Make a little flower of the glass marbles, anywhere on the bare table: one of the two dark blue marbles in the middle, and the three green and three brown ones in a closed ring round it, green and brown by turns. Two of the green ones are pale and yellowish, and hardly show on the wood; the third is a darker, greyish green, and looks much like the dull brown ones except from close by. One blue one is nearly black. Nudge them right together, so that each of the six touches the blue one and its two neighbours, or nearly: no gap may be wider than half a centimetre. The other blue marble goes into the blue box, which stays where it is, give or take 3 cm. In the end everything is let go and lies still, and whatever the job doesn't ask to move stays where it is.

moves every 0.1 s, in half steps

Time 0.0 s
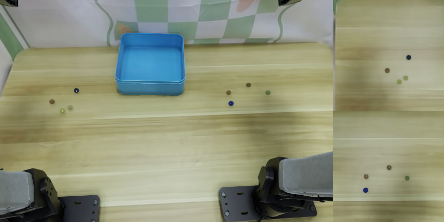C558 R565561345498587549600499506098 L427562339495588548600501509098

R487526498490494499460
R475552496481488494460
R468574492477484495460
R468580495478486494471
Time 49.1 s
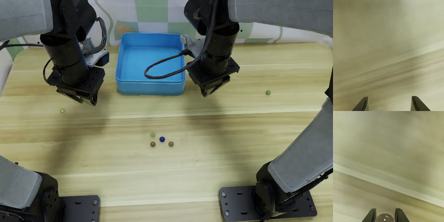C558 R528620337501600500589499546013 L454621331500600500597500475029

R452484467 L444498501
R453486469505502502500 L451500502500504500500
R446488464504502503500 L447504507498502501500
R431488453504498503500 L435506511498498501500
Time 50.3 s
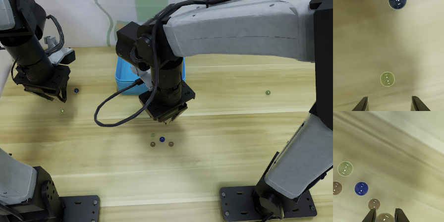C558 R505623320504600499583498555013 L435626335500600501598500482029

R470506503507502508500 L495526487
R478510501504502507500 L497524486
R489514497 L497520486
R496514493 L498516488
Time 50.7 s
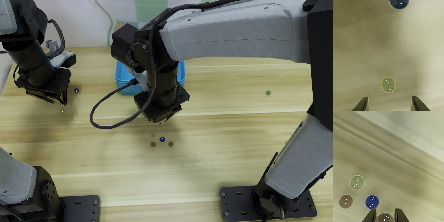C558 R502624320500600501584499555013 L435628335500600500598500481029

R496514493 L498514488
R495516496 L498512488
R495518496 L498510488
R497516495 L498510488
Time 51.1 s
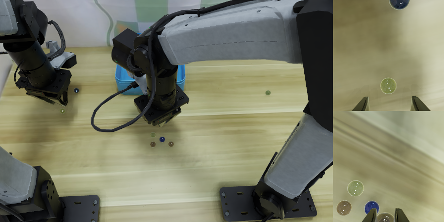C558 R502627320501600501584499555013 L435629335500600500598500481029

R497508495 L498508488
R497504495 L498508488
R495502496 L498508488
R495502496 L499508489
R495500496 L498508488
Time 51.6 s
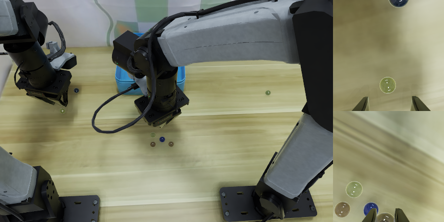C558 R502628320501600501584499555013 L435629334500600500598500481029

R496500497 L498506492
R496500497 L496506493
R496500497 L496506493
R496500497 L496506493
R496500497 L498506492
R496500497 L498506492
R496500497 L497504495
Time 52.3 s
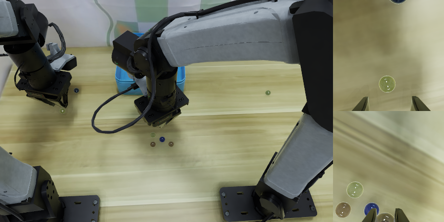C558 R502628320501600501584499555013 L435630334500600499598500481029

L498502496
L498502496
L498502496
L498502496
L498502496
L498502496
hold
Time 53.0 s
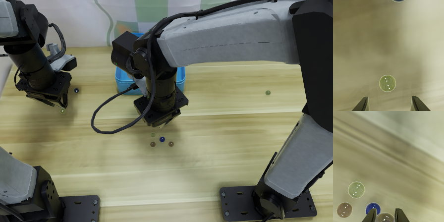C558 R502628320501600501584499554013 L435630333500600499598500481029

hold
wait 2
R500514500 L498512501
R500526500 L498520501
R502532499 L499526498
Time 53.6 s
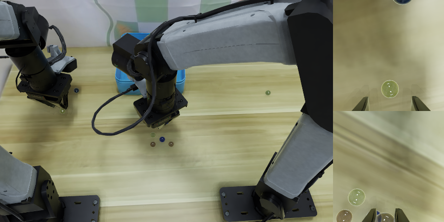C558 R501630320500600502584499554013 L434632334499600499598501481029

R504530498 L498522496
R504524498 L499518498
R504516498 L499512498
R502516499 L501514497
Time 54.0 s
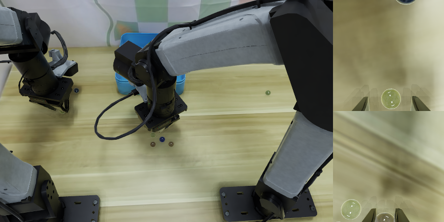C558 R501634320500600501584499554013 L434635333499600499598500481029

R502518499 L500516500
R502520499 L499518498
R504516498 L501514497
R502510499 L501508497
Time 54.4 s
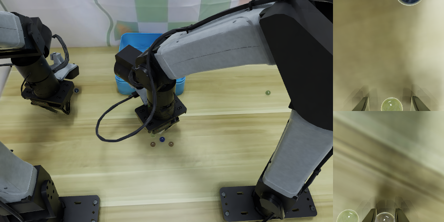C558 R501636320500600501584499554013 L434637333499600499598500481029

R502504499
hold
hold
hold
R502502499499500498514 L501500502499500498495
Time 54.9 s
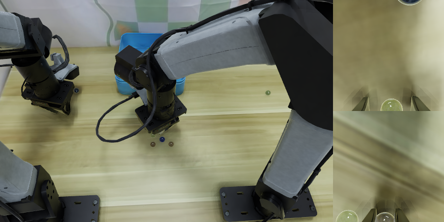C558 R501637320500600501584499554016 L434638333499600498598500481029

R502502499499500498510 L501500502499500498495
L501500502500500500494
L501498502502500499494
L501496502502500499494
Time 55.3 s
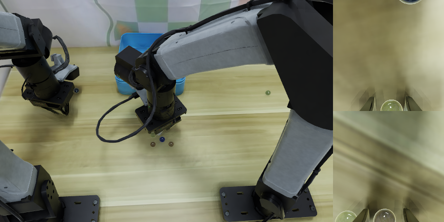C558 R502637320501600501584499554023 L434638333500600498598500481020

L501496502502500499494
L501496502502500499494
L501496502500500500494
L501496502502500499495
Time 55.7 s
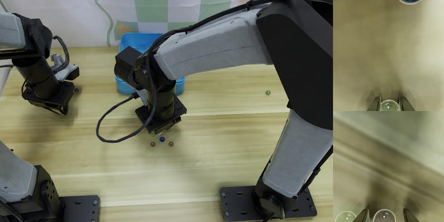C558 R502637320501600501584499554023 L434638333500600498598500481013

L501496502502500499495
L501496502502500499495
L501496502500500500495
R491490505502500504500 L499488510504500500507
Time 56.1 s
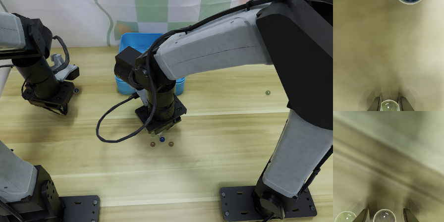C558 R502637320501600501584499554023 L434638333500600498598500481013

R485482510506500506500 L499478519507500501500
R485460510506500506500 L499458519507500501500
R486438512506500506500 L497436520507500501500
R499426523507506508507 L514418517512504500500
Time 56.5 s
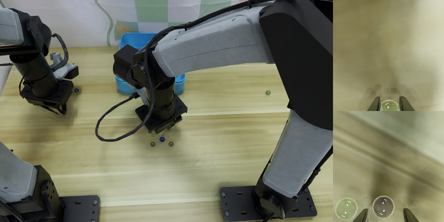C558 R502635319503600499584498555023 L434636332500600495598499481013

R514420533508510511507 L529412516514508501500
R537430542508512511500 L553424505513510502500
R554444548508512511500 L572440499512510500500
R562454546508508510500 L579450491510506501500
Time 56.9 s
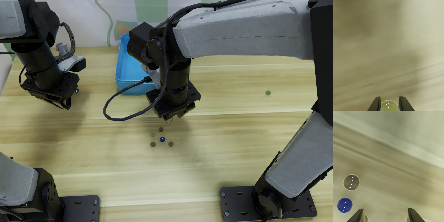C558 R508626323502600500588498548030 L441627330499600497597500474013

R544466530507502508500 L554460495509500500500
R550476525505500504500 L558468489507498501500
R564482524504500503500 L566472482506498499500
R580482529504502503500 L581472474506502499500
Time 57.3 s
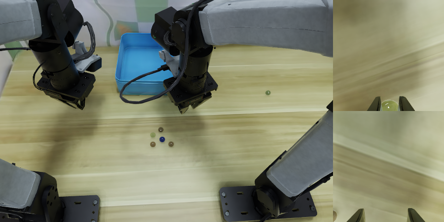C558 R519623329501600501591499542030 L452622328499600499595501470013

R557482521 L558478477
R557484521504498503500 L558484473502496499500
R567486522504500503500 L567486468500496500500
R582486528504502503500 L582484462500500500500
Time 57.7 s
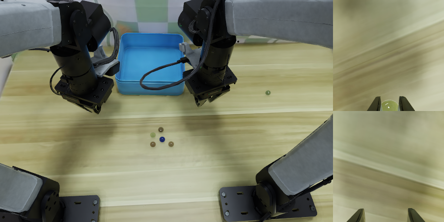C558 R528622332501600501592499539030 L461621324499600499594501467013

R558486518 L556484474
R555488518504496503500 L557484475504496498500
R563490520504498503500 L565484473504496498500
R579488527504502503500 L582484466504500498500
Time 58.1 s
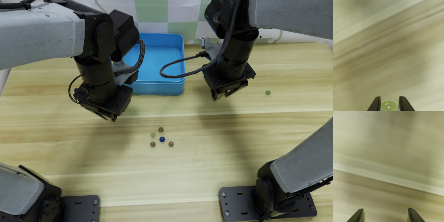C558 R540621337501600500594499534030 L473621318498600498593501463013

R556488519 L559484479504496498500
R555488520505496502500 L563484481504496498500
R561488528505498502500 L574486480504496498500
R577490535505502502500 L588488474503500496500
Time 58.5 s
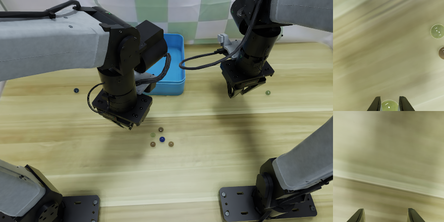C558 R551621339500600500595500530030 L483621313497600499592502460013

R554490532 L564488483
R556492531504498500500 L562490484503496496500
R566492537504498500500 L570492482503498496500
R581492544504502500500 L582494475503502496500
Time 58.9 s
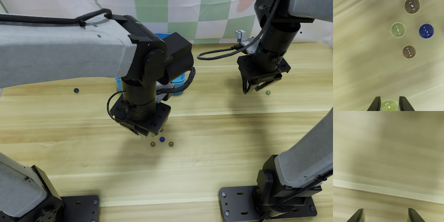C558 R561622343500600499597500526030 L492622309496600498591503458013

R585494542504502500500 L575498479503502496500
R582496542504502500500 L567498484502502495500
R570496537504500500500 L553498489
R561500533506502499500 L538508498
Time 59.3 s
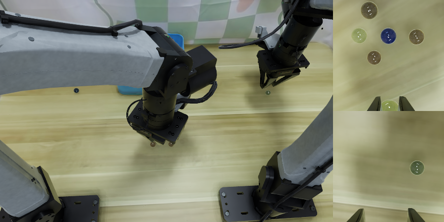C558 R572623347500600498598501521030 L498623306495600498590503456013

R552502528505502497500 L525516504
R543500524505502497500 L516516505
R527506524505500497500 L507520496
R514510522508498498500 L502520492
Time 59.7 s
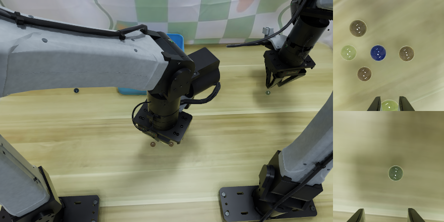C558 R577625349499600498598501519030 L501626308499600500590501456013

R508512518508498498500 L501518490
R506512511 L502516492
R504512503 L504512491
R505518497 L504508491
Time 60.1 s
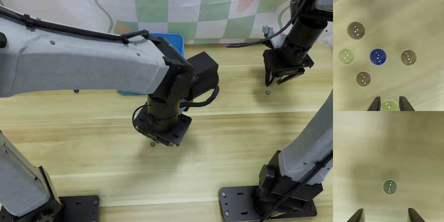C558 R578626351500600501598500519030 L501628308498600500590502456013

R505520497 L504504491
R504524495 L503504494
R504520495 L503504494
R504512495 L503504494
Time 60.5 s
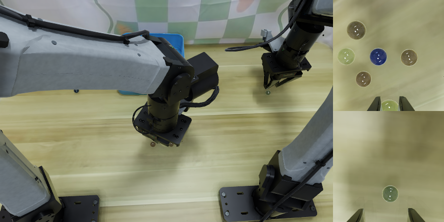C558 R578629351500600500598500519030 L501628308498600500590502456013

R505508497 L503502494
R505506497 L502502495
R505506497 L502502495
R505506497 L502502495
R505504497 L502502495
R505504497 L502502495
R505504497 L502502495
R505504497 L503502496
R505504497 L503502496
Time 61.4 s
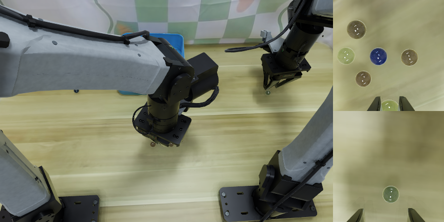C558 R578629351500600500598500519030 L501628307498600500590502457013

R504504500 L503502496
hold
hold
hold
hold
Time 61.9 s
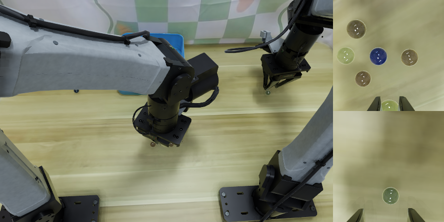C558 R578630351500600501598500519030 L501629307498600499590502457013

hold
hold
hold
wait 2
R504516498 L500512500
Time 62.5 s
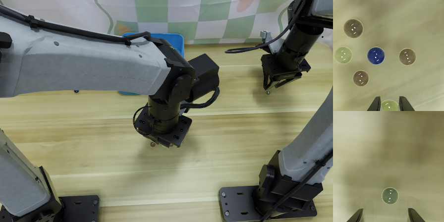C558 R578630351500600501598500520030 L502629307498600499590501457013

R504530498 L501522497
R503536494 L498526496
R501524493 L497516495
R501518497 L499514498
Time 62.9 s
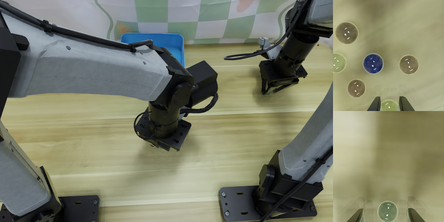C558 R578635351500600501598500520030 L501632307498600499590502457013

R500516500 L501516497
R500516500 L499518498
R500510496 L498516496
R499504498 L499514498
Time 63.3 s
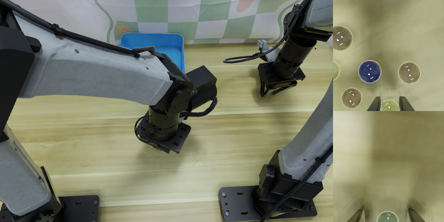C558 R578637351500600501598500520030 L502635306498600499590501457013

L500516500
L498514501
L497508499
hold
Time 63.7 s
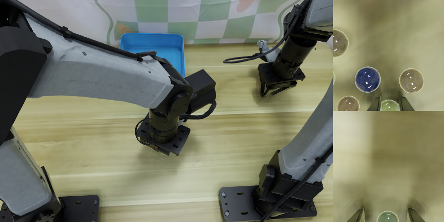C558 R578637350500600501598500520030 L501638306498600499590502457013

hold
hold
hold
R501500502500500500495 L501500502500502500514
R501500502500500500495 L501500502500502500509
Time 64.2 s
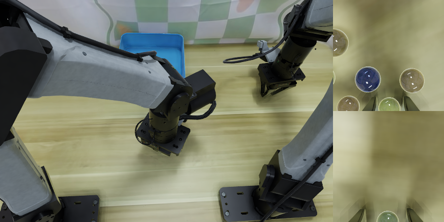C558 R578637350500600501598500520027 L501638306498600499590502457021

R501500502500500500494
R501500502500500500494
R501500502500500500494
R501500502500500500494
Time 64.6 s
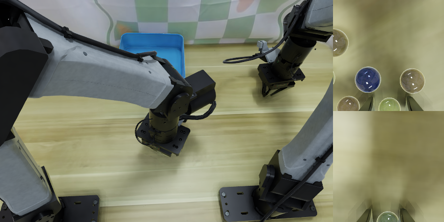C558 R578638350500600500598500520018 L501638306498600499590502457022

R501498502500500500494
R501498502500500500494
R501498502500500500495
R501498502500500500495
